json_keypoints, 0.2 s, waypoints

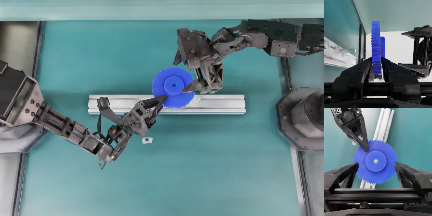R 59 -43 224, -8 60 -79, 96 25 9, 73. L 22 4 152, 71 -71 -2, -1 -3 100, 15. Camera -282 9 943, 33 0 -94, -1 -100 0
{"right": {"points": [69.0, -115.6, 319.1, 14.5, -54.7, 219.7, 103.9, -31.4, 228.2]}, "left": {"points": [-63.2, 88.6, 153.3, 21.6, 3.4, 168.9, 22.1, 4.5, 134.1]}}

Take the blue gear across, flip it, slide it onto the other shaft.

{"right": {"points": [64.3, -145.2, 308.4, 20.7, -64.7, 217.8, 112.2, -52.4, 232.9]}, "left": {"points": [-70.5, 111.3, 154.5, 15.8, 27.7, 163.1, 17.9, 30.4, 143.3]}}
